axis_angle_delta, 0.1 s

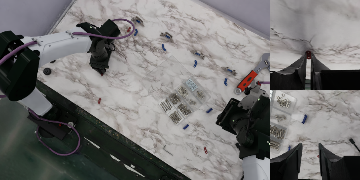R 330 -273 124, 46 5 -89, 10 -100 0, 30. L 268 234 13, -1 -2 -100, 30 -95 1, 8. Camera 149 -12 770, 15 10 -98, 52 -85 -1

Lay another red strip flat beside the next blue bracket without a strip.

right position: 0.0 0.0 0.0; gripper: 3.0
left position: -0.1 0.3 2.0; rotation: 1.00 0.04 0.00 1.0; gripper: 0.0
